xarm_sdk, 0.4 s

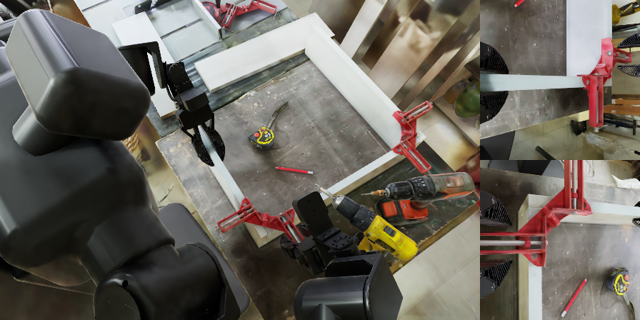R 264 -251 131, 7 46 -89, 99 -16 0, 41. L 251 33 103, -12 -72 -69, -99 16 0, 19. Camera 52 -307 950, 27 32 -91, 77 -64 0
right.set_servo_cartesian([264.3, -250.9, 130.9, -179.8, -27.7, 80.5])
right.set_gripper_position(328)
left.set_servo_cartesian([250.8, 32.9, 103.5, -179.9, -46.6, -99.3])
left.set_gripper_position(150)

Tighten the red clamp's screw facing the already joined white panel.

right.set_servo_cartesian([263.5, -279.2, 166.5, -188.9, -38.2, 87.1])
right.set_gripper_position(197)
left.set_servo_cartesian([249.7, 31.9, 101.5, -180.3, -46.5, -98.9])
left.set_gripper_position(0)
